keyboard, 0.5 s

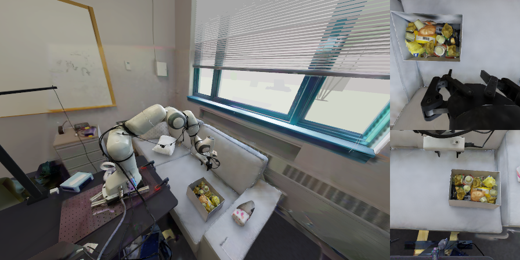R 150 843 852, -8 100 -4, -61 -1 79, 82. Camera 1075, 3 45 89, 100 -6 0

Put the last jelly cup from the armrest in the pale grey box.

> a1 r1 w3
